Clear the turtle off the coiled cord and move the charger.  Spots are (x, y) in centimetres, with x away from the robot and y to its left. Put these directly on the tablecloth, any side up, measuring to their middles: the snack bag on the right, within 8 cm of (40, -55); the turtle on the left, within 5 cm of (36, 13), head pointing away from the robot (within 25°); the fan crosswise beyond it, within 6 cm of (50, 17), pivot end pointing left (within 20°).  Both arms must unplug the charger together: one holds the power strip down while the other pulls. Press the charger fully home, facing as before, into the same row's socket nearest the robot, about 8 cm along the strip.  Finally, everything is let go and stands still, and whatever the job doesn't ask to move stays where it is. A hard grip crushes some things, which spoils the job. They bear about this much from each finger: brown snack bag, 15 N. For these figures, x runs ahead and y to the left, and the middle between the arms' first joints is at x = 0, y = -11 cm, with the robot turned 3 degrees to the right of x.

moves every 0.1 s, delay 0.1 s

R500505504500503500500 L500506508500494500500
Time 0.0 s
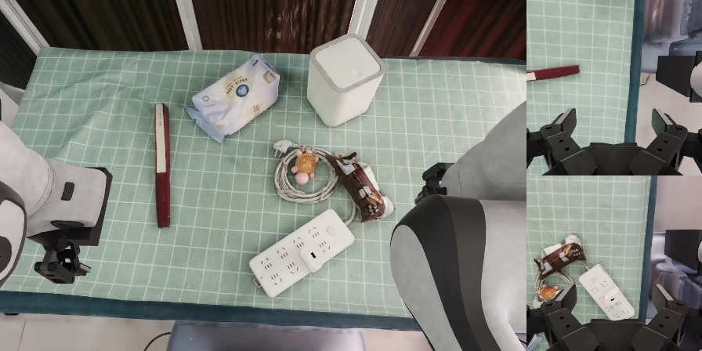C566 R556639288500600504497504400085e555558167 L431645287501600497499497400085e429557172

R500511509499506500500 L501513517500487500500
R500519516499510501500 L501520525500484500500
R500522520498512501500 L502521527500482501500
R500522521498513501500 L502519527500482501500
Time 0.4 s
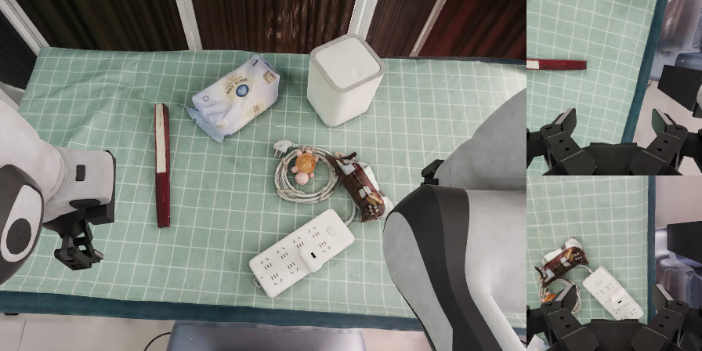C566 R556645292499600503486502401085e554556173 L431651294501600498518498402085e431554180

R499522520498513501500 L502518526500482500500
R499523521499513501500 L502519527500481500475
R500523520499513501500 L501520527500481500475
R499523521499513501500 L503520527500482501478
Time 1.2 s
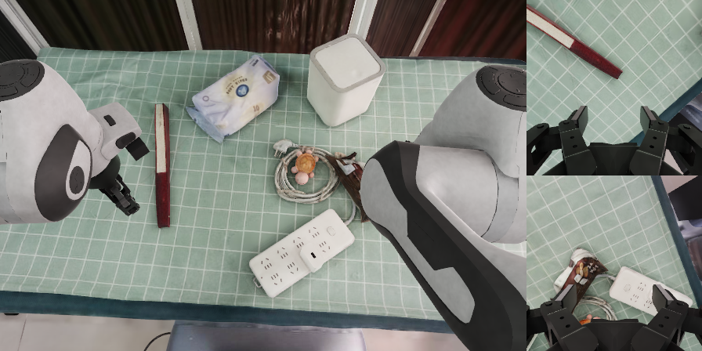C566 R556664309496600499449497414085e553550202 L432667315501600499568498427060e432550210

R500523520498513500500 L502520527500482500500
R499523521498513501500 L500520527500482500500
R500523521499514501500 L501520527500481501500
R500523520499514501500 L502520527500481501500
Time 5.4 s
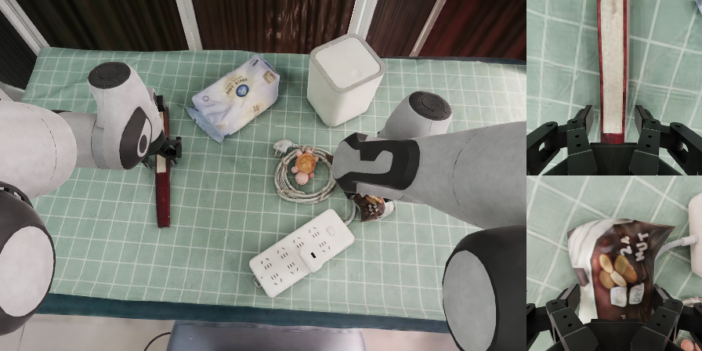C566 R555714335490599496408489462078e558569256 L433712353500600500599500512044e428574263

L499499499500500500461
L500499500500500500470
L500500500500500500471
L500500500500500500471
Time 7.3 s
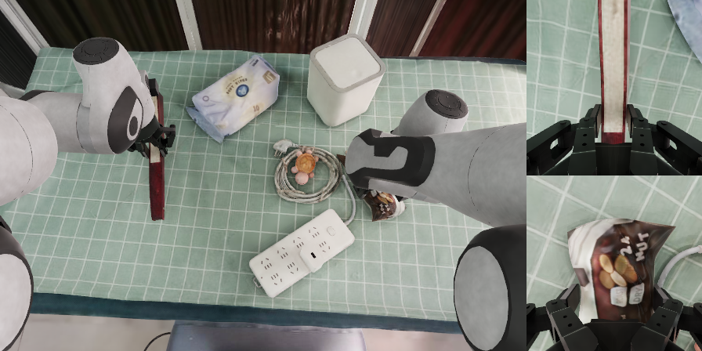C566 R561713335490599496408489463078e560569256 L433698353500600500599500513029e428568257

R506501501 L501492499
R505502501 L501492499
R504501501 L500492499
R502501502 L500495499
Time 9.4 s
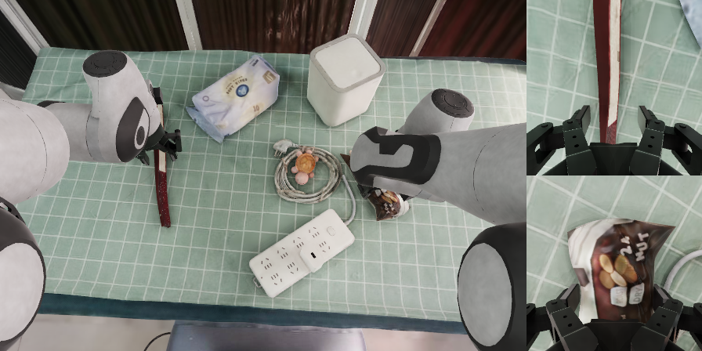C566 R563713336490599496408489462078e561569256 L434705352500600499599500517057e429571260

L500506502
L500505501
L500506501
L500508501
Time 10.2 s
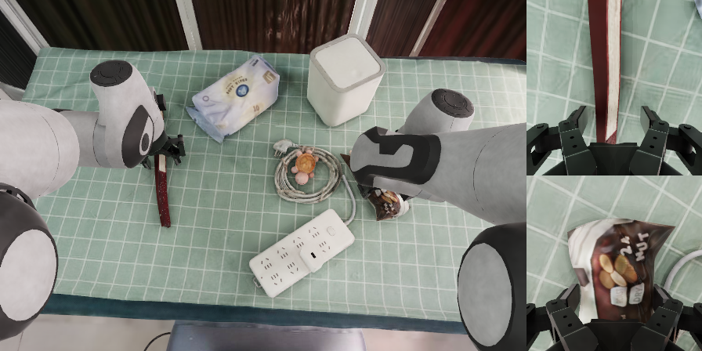C566 R563713336490599496408489462078e561569256 L434711353500600499599500517059e429574263

L500500500500500500460
L500500499500500500460
L500500500500500500460
L500500500500500500469
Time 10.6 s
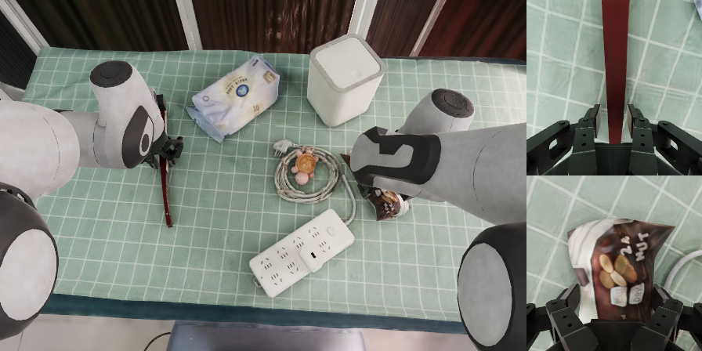C566 R563713336490599496408489462078e561569256 L434711353500600500599500517026e429574263

L500500500500500500478
L501501500500500500484
L501500500500500500484
L500500500500500500484
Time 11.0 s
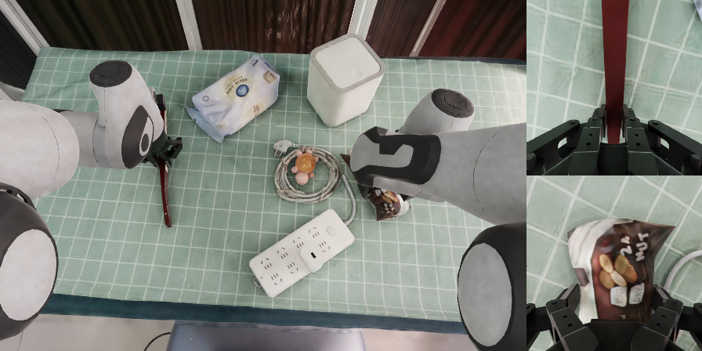C566 R563713336490599496408489462078e561569256 L434711353500600500599500517016e429574262

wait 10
L501491500
L501482500
L500468500
L500462499
L500468498
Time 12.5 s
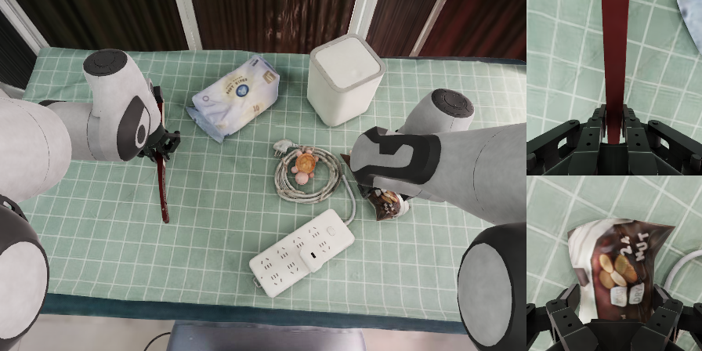C566 R563713336490599496408489462078e561569256 L434702353500600500599500517016e429570259

L500477498
L501491499
L500498500
L500500500
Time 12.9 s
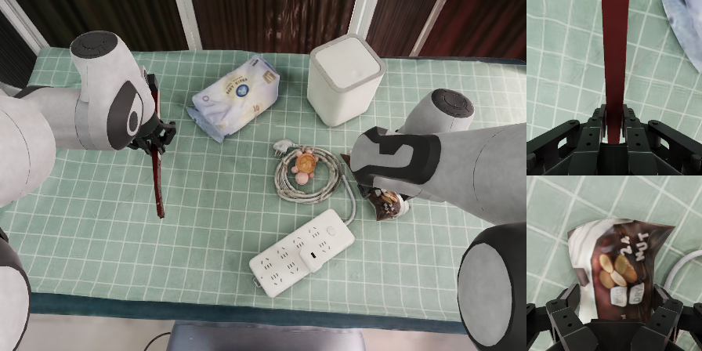C566 R563713336490599496408489462078e561569256 L434695353500600500599500517016e430567255

hold
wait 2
R503500498 L498500496500508500490
R505500496 L495500492500515500490
R509500494 L492500489500518500490
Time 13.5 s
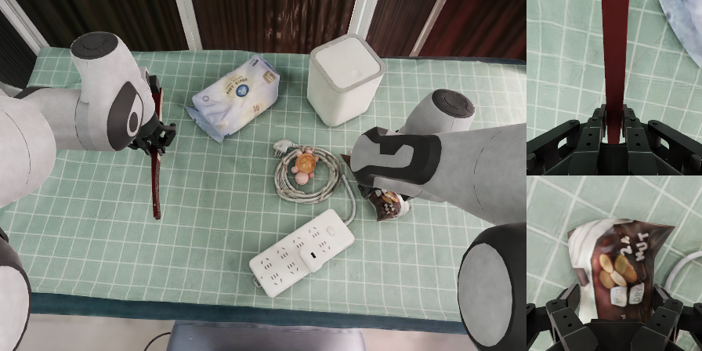C566 R564713335490599495408489462078e561569256 L434695352500600499600500509016e429566254

R510500493 L491499489501519500490
R512500490 L493500489501518500490
R513500489 L493501489500518500490
R514500488 L493500489500519500490
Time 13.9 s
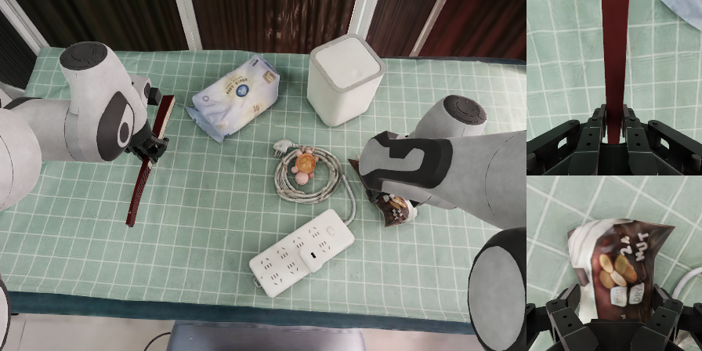C566 R568713332490599495408489462078e562568254 L430695348500600500598500481016e427565252

R515500489 L492500490500518500490
R514500488 L493500489501518500490
R514500488 L493500489500519500490
R514500488 L493500489500519500490
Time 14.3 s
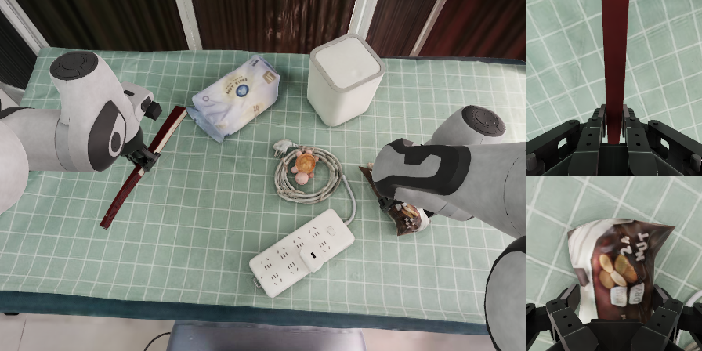C566 R574713327490599495408489462078e564566252 L427696344500600499589500454016e426563249

R514500489 L492499489500518500490
R514500489 L493500489501518500490
R514500489 L493500489501519500490
R514500488 L493500489500519500490
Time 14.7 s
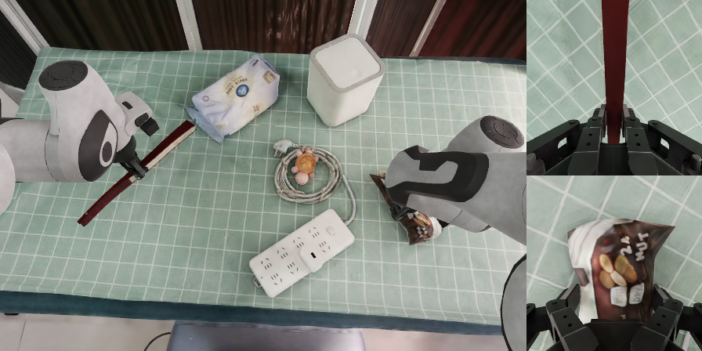C566 R580713322490599495408489462078e566565249 L424696339500600500572500430016e424561246

R514500488 L493500489500518500490
R514500489 L493500489500518500490
R514500489 L493500489500518500490
R514500489 L492500489500519500490
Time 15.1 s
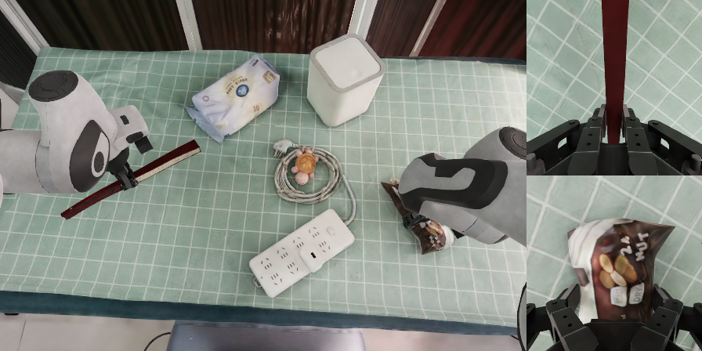C566 R586713317490599495408489462078e568564247 L421696335500600499550499413016e423560244

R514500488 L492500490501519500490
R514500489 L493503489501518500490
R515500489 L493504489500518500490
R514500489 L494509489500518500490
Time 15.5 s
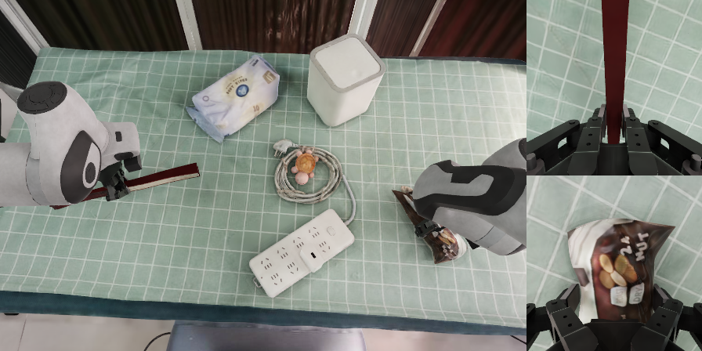C566 R592713312490599495408489462078e569563245 L418697331500600500523500403016e422559242

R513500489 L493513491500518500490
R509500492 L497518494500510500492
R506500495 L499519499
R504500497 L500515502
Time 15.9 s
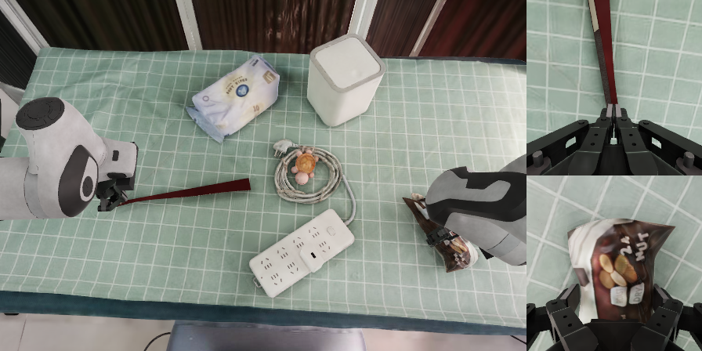C566 R597713308490599495408489462078e571562244 L416703327500600499504499400001e420560243

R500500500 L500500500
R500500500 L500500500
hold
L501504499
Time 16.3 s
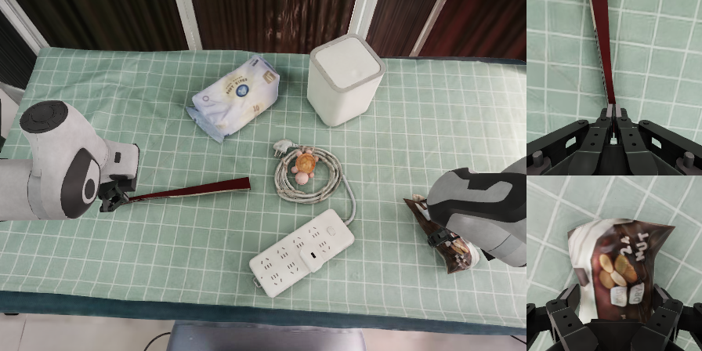C566 R597713307490599495408489462078e571562244 L416704327500600499504499400001e420561245

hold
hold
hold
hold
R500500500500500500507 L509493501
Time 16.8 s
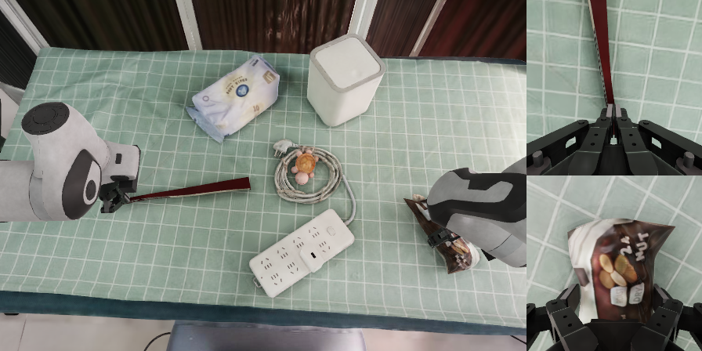C566 R597713307490599496408489462078e571562244 L416705327500600499504499400001e420561245

R500500500500500500507 L517485502
L528481504
L531483505500499499499
L531488505
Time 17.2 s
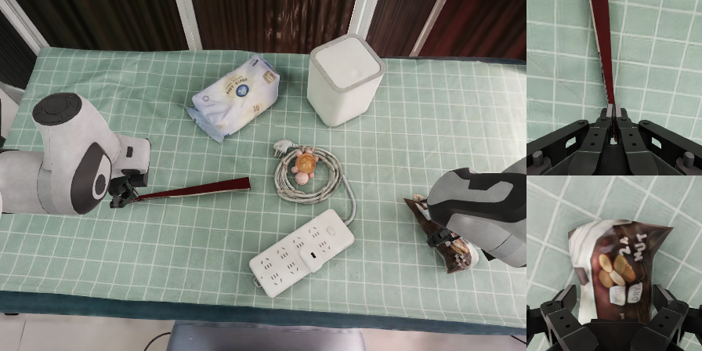C566 R597713307490599496408489462085e571562243 L424700329500600500504500400001e423559243

R501493500 L531494505499498500499
R502485501 L532497505499497500499
R502480500 L535500507
R501488499 L521501505
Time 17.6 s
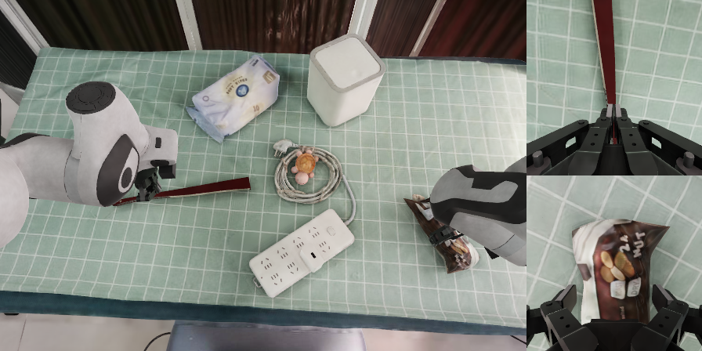C566 R598709308490599496408489462085e570561241 L438697331500600499507499400001e427559242

R500487499499499500500 L520500505500498500499
R501481500500498501500 L525500506
R502471501500498502500 L538501507500498500499
R501481500 L524501504
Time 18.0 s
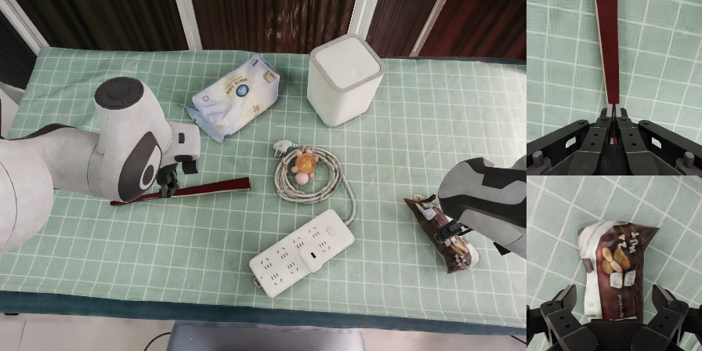C566 R598702308489599496409489461085e568558236 L449697333501600499509499400001e429560245

R499492500501495503500 L518500505
R496496501502490505500 L522500506500498500499
R496490501503490506500 L538501508
R498491500501494504500 L526501505500499501499
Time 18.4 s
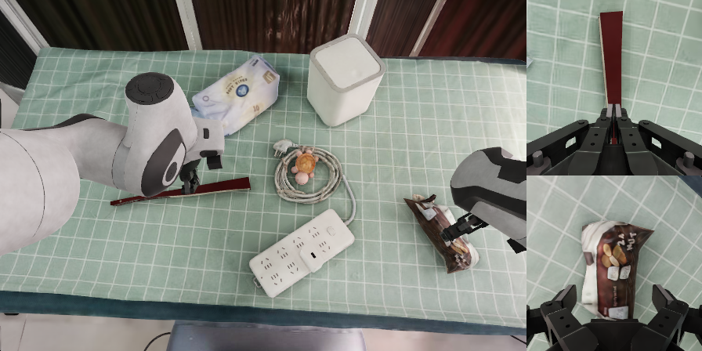C566 R598697308485599497414485452085e567556232 L460697335501600500512499401001e432562247

R497494500501493504500 L519501505500498501499
R495496501502490506500 L522501506500497500499
R496494502503490507500 L535501507
R495493501503488508500 L532501506500499500499
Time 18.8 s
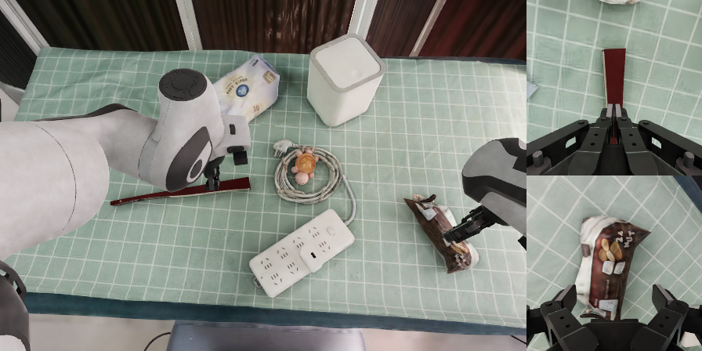C566 R596694308479598497422482441085e567556231 L471697337500600500514500401001e435564250

R492493500503485509500 L522500506
R492492501504484510460 L510500504
R494493501504484509460 L504501501
R494495500504484509460 L498500500
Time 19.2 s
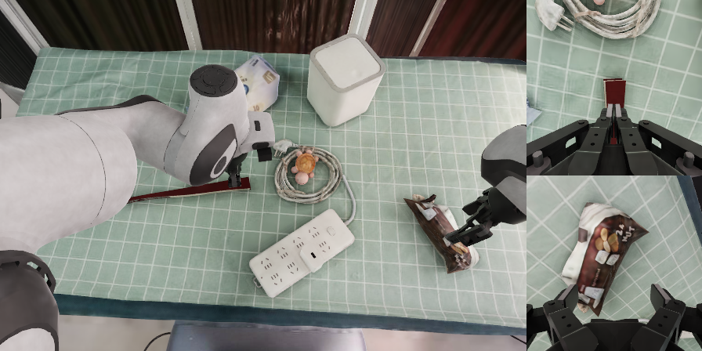C566 R594691307468595497440477424077e568556230 L480697339500600500515500401001e438566253

R492496501503484509462 L498500500
R493495502503484510471
R494494502504484510480
R494494501504484510489
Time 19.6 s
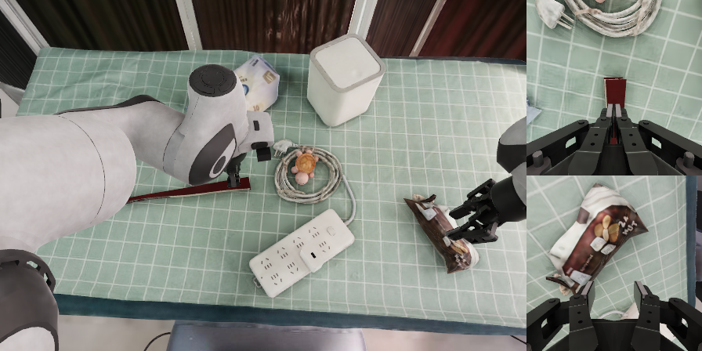C566 R591689307457590492463475410040e570557232 L479698339500600500515500401001e438566253

R494495500504484509500
R493494501503484509500
R493494502503484509500
R494494501503484510500
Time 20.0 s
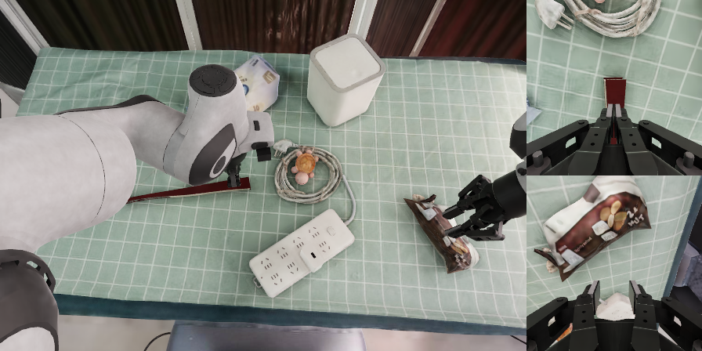C566 R588686307449585486489477403034e572558235 L479697339500600500515500401001e438566253

R495495500503484509500
R495495500503484509500
R494494500504484509500
R494494500504484509500
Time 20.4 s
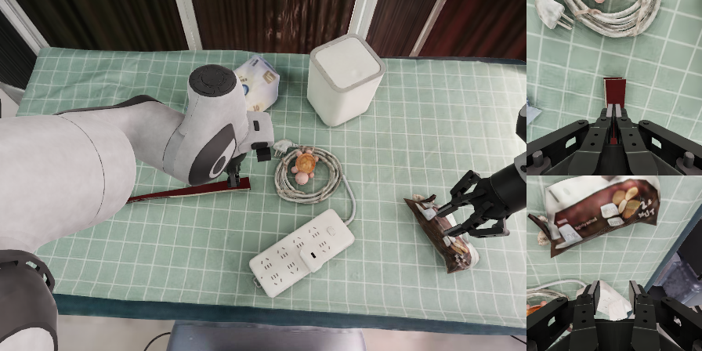C566 R585684307442578477516484403034e575561238 L479697339500600500515500401001e438566253

R496495500503484509500
R498497501501490505500
R498497501501491505500
R496496499503488506500
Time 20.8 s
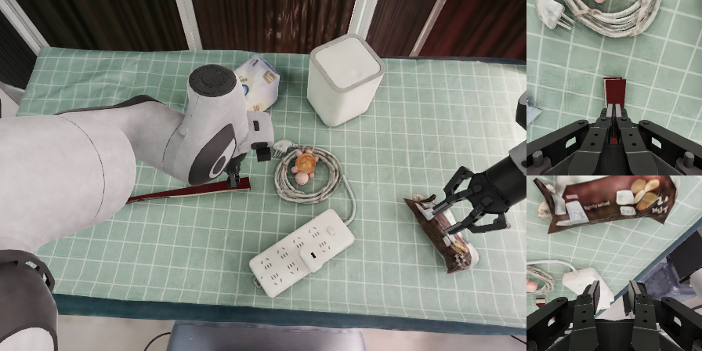C566 R583682307439573469536490407034e577563242 L479697339500600500515500401001e438566253

R496496500502490506500
R498497501502490505500
R497496499502487507500
R498497500501492505500
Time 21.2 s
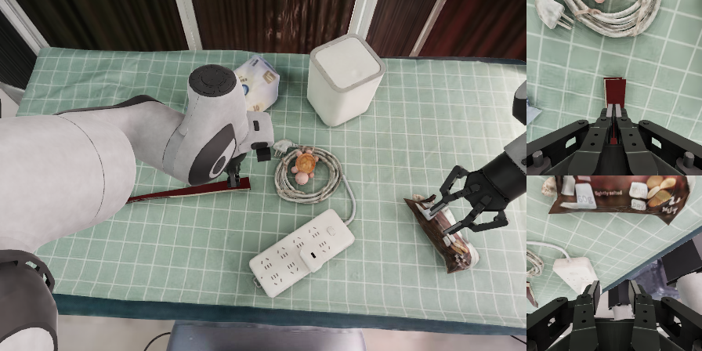C566 R581680306439570462551498414034e578564244 L479697339500600500515500401001e438566253

R500500502
hold
hold
hold
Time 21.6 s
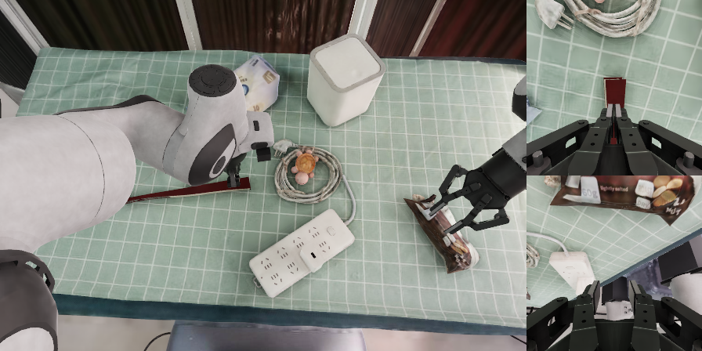C566 R581680306439568460555500416034e579565245 L479697339500600500515500401001e438566253

hold
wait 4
L510504502
L521508504
L532512506
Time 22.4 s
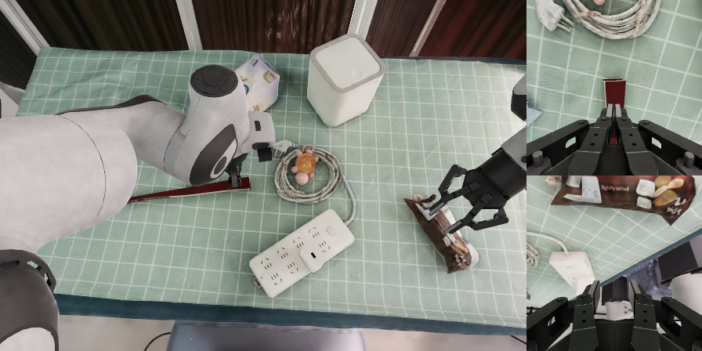C566 R581680306439568460555500416034e579565245 L481698339500600500515500401001e439567253

L534514507
L522519506
L511524504
L501526503
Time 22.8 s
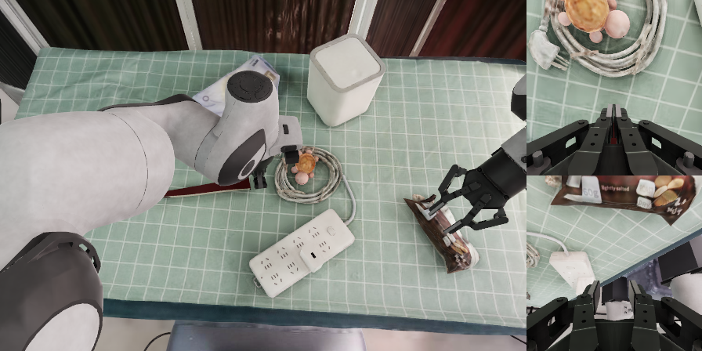C566 R581680306439568460555500416034e579565245 L493704340500600500515500401001e443572259

L498524502
L492513501
L488504499
L482499498
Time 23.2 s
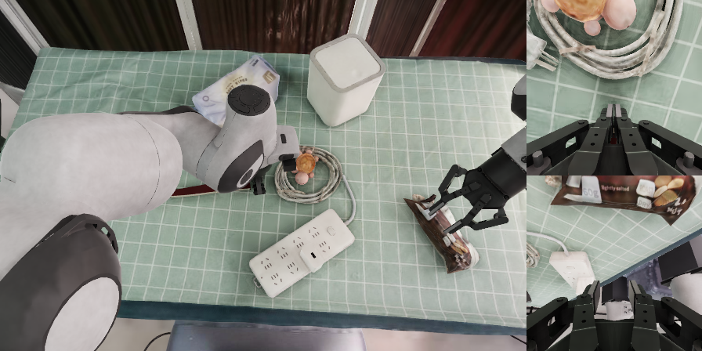C566 R581680306439568460555500416034e579565245 L491712340500600500515500401001e444576263

L478499496
L474501495
L471501495
L470500495
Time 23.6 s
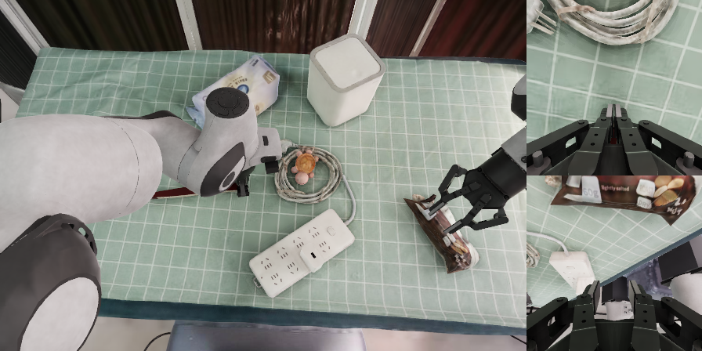C566 R581680306439568460555500416034e579565245 L481712339500600500515500401001e440573261

L471500495
L483500496
L486500497
L487500497
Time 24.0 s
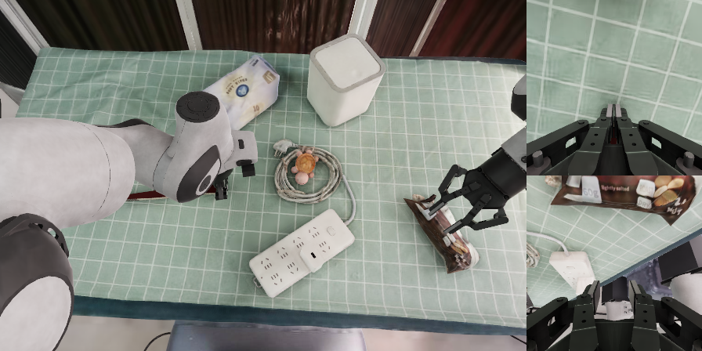C566 R581680306439568460555500416034e579565245 L471712337500600500515500401001e436571259

L483500497
L486500498
L491500498
L494500498
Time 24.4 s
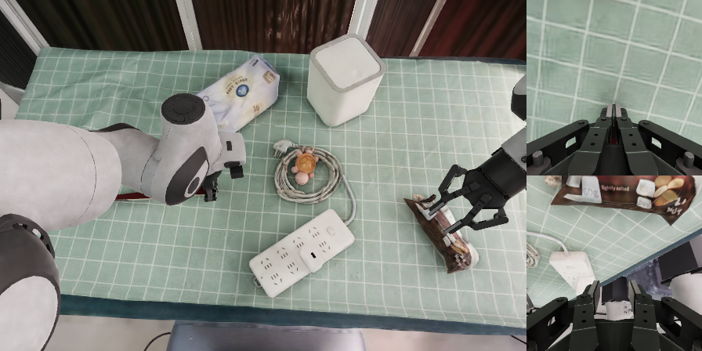C566 R581680306439568460555500416034e579565245 L465712336500600500515500401001e434570258

L492500499
L492500499
L492500499
L493500499
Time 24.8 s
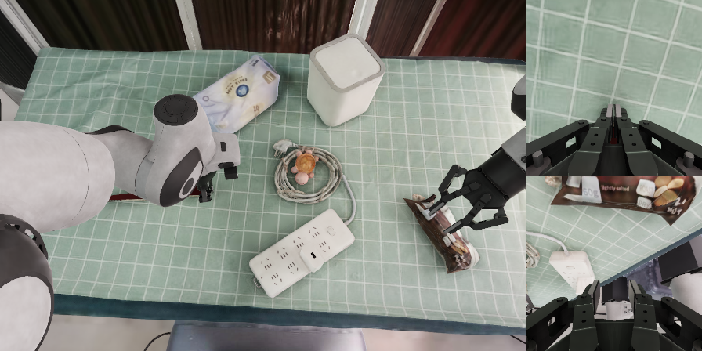C566 R581680306439568460555500416034e579565245 L462712336500600500515500401001e433569257

L495500499
L498501500
hold
hold
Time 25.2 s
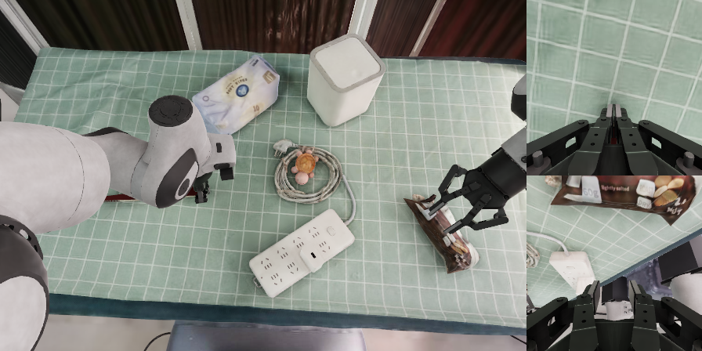C566 R581680306439568460555500416034e579565245 L461712335500600500515500401001e433568257

hold
L507491501
L514482503
L526468504500498500499
L532461505499496500499
L533469506499493500499
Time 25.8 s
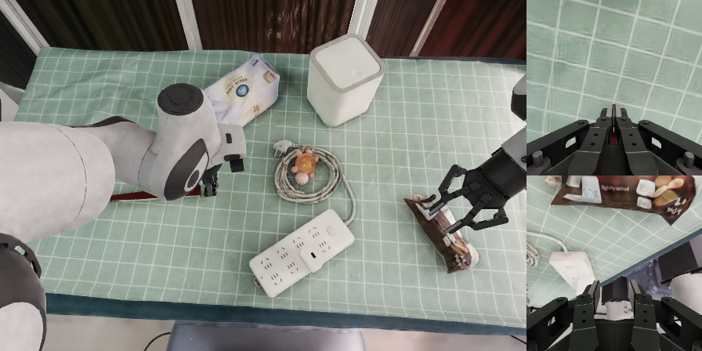C566 R581680306439568460555500416034e579565245 L468703337501600501517501401001e435566254

L530479507499489501499
L524489506499489501499
L525492507499487500540
L526494510500483500540
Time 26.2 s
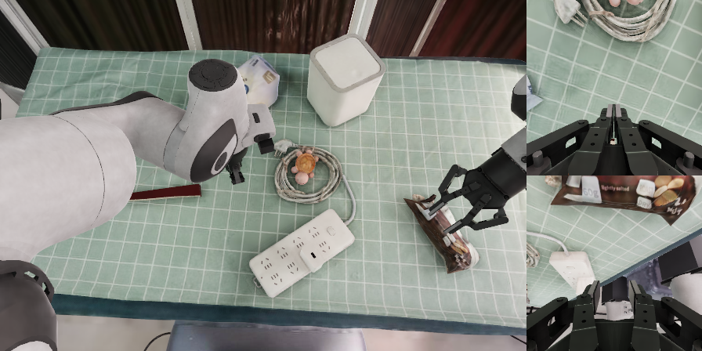C566 R581680306439568460555500416034e579565245 L481694339500600500532500405003e439565251

L527498510500481500540
L527501509499481501540
L525501509499482501540
L524500510500481501532
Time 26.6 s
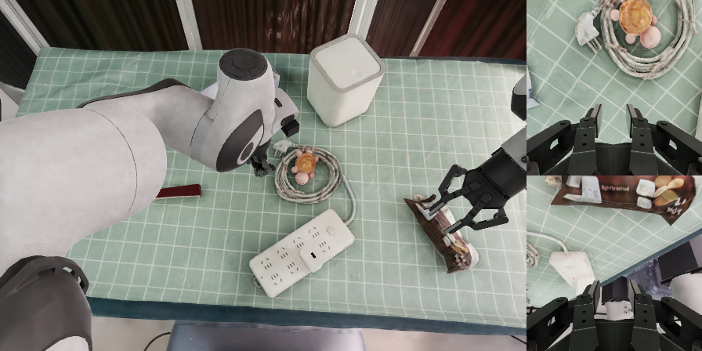C566 R581680306439568460555500416034e579565245 L492693343501600500557500418033e444568254

L525500509500481500524
L525500509500482500515
L525501510499481500507
L525501510499481501500
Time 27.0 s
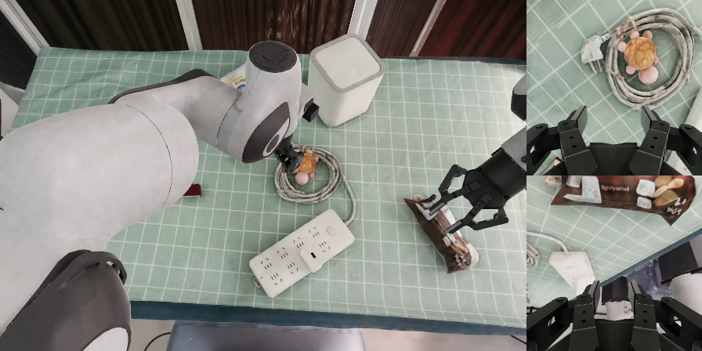C566 R581680306439568460555500416034e579565245 L503693346501600500578499437061e450572257

L526501509500482501500
L524500509500482501500
L514500505500489500500
L511502505499491500500
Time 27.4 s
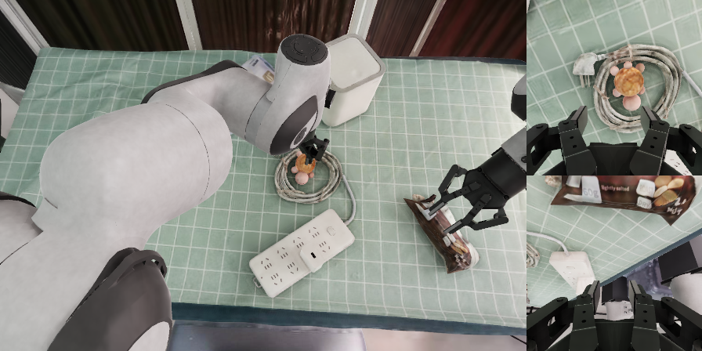C566 R581680306439568460555500416034e579565245 L513693349500600500591500458061e455576259

L511502505500489500500
L514503506500491501500
L512502504500493501500
L505504503499495500500
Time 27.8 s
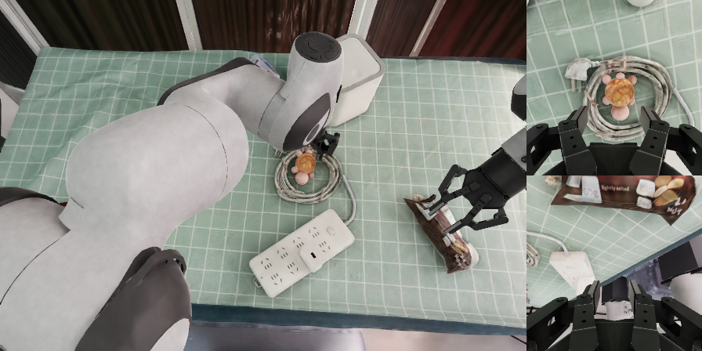C566 R581680306439568460555500416034e579565245 L518694351500600500596500471061e458579261

L502505503500496500500
L503507502
L504507502500498500500
L504507502500497501500
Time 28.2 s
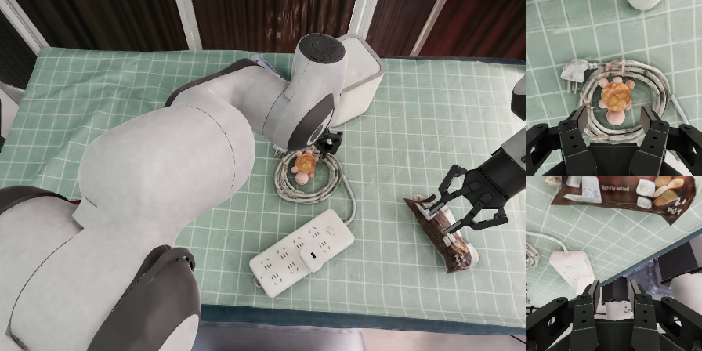C566 R581680306439568460555500416034e579565245 L520696351501600500597499476061e460581262

L502506502
L501502501
hold
L499500502
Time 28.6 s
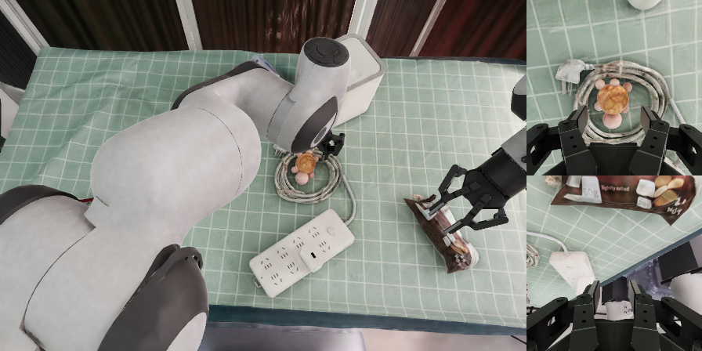C566 R581680306439568460555500416034e579565245 L521697352500600500597500478061e461583262

L499500501
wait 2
L500508501500502500500
L500517501500505500500
L500526501500504500500
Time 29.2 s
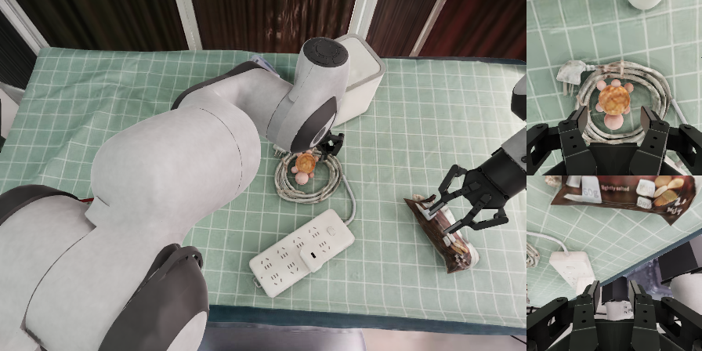C566 R581680306439568460555500416034e579565245 L521699352500600500597500475061e461584263

L501528502500502500500
L501522502
L501518502
L500509501500500500460
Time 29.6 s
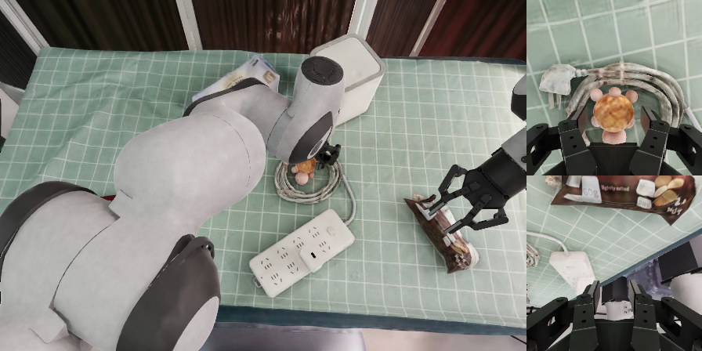C566 R581680306439568460555500416034e579565245 L521710352500600500596500472061e463588266

L500503501500500500460
L501502500500500500460
L501502500500500500460
L501503500500500500460
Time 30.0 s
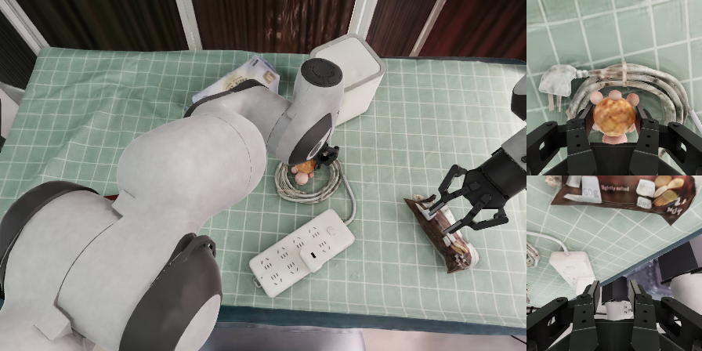C566 R581680306439568460555500416034e579565245 L521710352500600500596500472045e463589266

L500504500500500500460
L500504500500500500460
L500504500
L500504500
L500504500
L500504500
L500496500
L500489500
L500476499
